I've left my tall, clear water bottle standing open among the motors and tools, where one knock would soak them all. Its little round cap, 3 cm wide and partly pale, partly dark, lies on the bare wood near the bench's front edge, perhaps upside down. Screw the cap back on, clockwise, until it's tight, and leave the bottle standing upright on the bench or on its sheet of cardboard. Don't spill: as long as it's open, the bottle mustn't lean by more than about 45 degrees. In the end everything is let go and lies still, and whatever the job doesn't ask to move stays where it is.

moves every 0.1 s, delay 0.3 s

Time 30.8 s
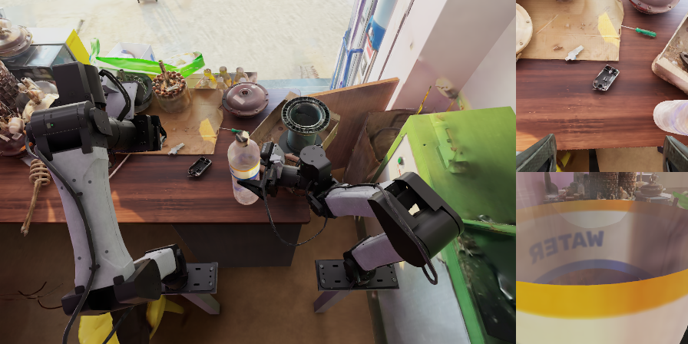C559 R488669351404511526526500597076 L440629349512581558599488496069

R499509495499496500490
R499509494499496500490
R499509494499496500490
R499506494499497500490
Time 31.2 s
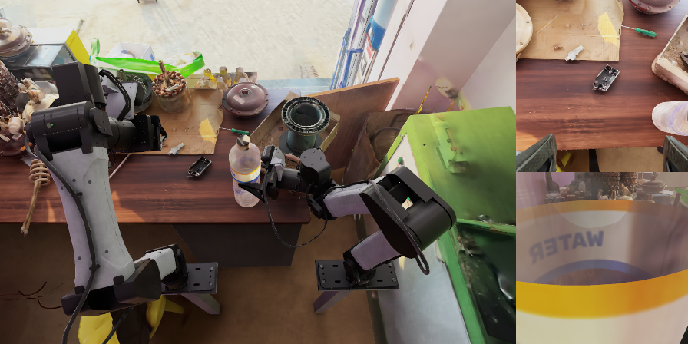C559 R488673351404511525525501597076 L440629349512581558599488496069

R499503494500497500490
R499503494499497500490
R499503494499497500490
R499503494499497500490
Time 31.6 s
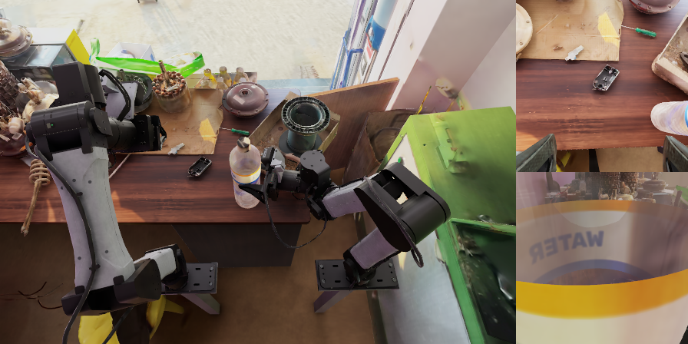C559 R488674351404511525525501597076 L440629349512581558599488496069

R499503495499497500490
R499503495499497500490
R499502496
R499502496
R500502497
